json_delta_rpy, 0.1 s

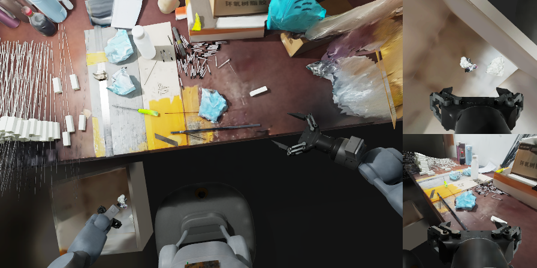R 399 -299 853, 51 66 -56, 79 -61 0, 103. L 89 480 281, -6 15 -99, -76 -65 -6, 103. Camera 334 -26 1646, 9 -2 -100, -13 -99 1

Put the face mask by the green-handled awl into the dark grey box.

{"right": {"grip": 1.00}, "left": {"position": {"x": 3.3, "y": -2.2, "z": 12.2}, "rotation": {"roll": -0.7, "pitch": 0.1, "yaw": -0.6}, "grip": 1.00}}
